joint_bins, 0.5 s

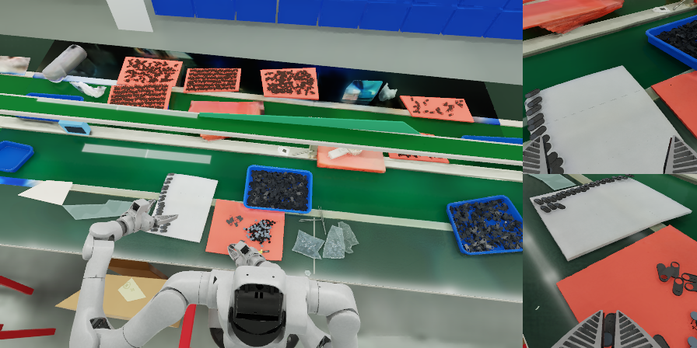R joints -103 -14 -51 -151 -36 -69 22, 247 133 63, 47 56 -68, 77 -64 0, 9. L joints 128 44 -59 -124 -35 39 -50, 368 436 151, 63 -36 -69, -49 -87 0, 119. Camera -132 5 1424, 49 2 -87, 8 -100 3

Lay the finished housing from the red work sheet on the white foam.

174 154 113 166 110 116 170 0 128 128 128 128 128 128 128 253
